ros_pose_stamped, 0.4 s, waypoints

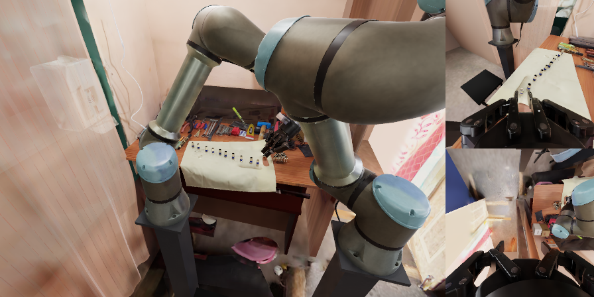R 374 -376 432, 46 0 -89, 2 100 1, 88. L 344 6 68, -37 60 -71, 85 53 0, 25. Camera -434 2 600, 80 20 -56, 24 -97 -1
right_pose: {position: {x: 0.3738, y: -0.3760, z: 0.4318}, orientation: {x: 0.011, y: 0.971, z: 0.004, w: 0.237}}
right_gripper: {position: 0.0876}
left_pose: {position: {x: 0.3444, y: 0.0063, z: 0.0684}, orientation: {x: -0.447, y: -0.809, z: -0.185, w: 0.332}}
left_gripper: {position: 0.0246}

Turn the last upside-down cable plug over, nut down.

left_pose: {position: {x: 0.3299, y: 0.0264, z: 0.0355}, orientation: {x: -0.448, y: -0.809, z: -0.186, w: 0.332}}
left_gripper: {position: 0.0242}
